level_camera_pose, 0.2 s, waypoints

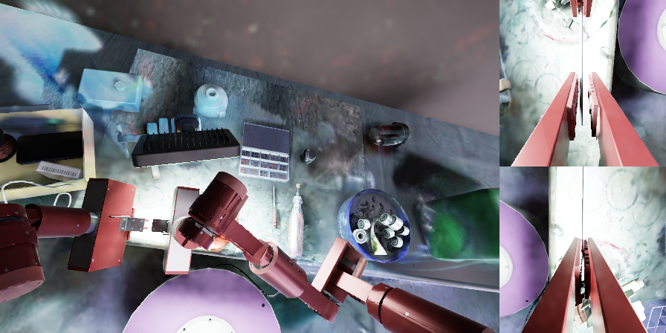R -45 636 72, -16 97 15, 5 -14 99, 2. L -123 631 74, 38 92 11, -5 14 -99, 8. Base. Head -20 72. Camera 744, 21 91 35, 97 -22 0
R489659268484597515505486599002 L469658268538592511495514401008 B500500500 E500500

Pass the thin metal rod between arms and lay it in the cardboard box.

R489659268484598515505486599000 L469658268538592511495514401000
